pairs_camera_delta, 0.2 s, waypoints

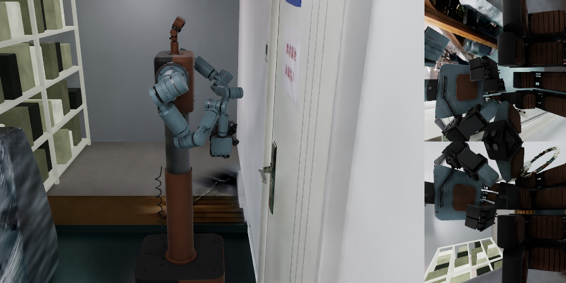R 68 25 2211, -2 -35 94, 46 -83 -30, 0, tips -72 -84 96, -69 -99 103, -39 -86 79, -14 -82 61, 5 -92 52. L 64 13 2229, -10 52 -85, -45 74 50, 8, tips -71 86 97, -67 102 101, -43 108 98, -12 82 61, 8 92 54. Base. Camera 1792, 0 -94 -34

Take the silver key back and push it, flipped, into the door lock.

R: position x=+0 y=+0 z=+0 rotation rx=-0.1 ry=-0.1 rz=+0.0 thumb thumb_x=+0 thumb_y=+1 thumb_z=+1 index index_x=+0 index_y=+0 index_z=+0 ring ring_x=+0 ring_y=+0 ring_z=+0 little little_x=+0 little_y=+0 little_z=+0 | L: position x=+1 y=-1 z=+4 grip=+16 thumb thumb_x=-1 thumb_y=-3 thumb_z=+4 index index_x=-2 index_y=+6 index_z=+4 middle middle_x=-5 middle_y=+14 middle_z=+8 ring ring_x=+0 ring_y=+0 ring_z=+0 little little_x=+0 little_y=+0 little_z=-1 | base forward=+0 left=+0 turn_left=+0.0
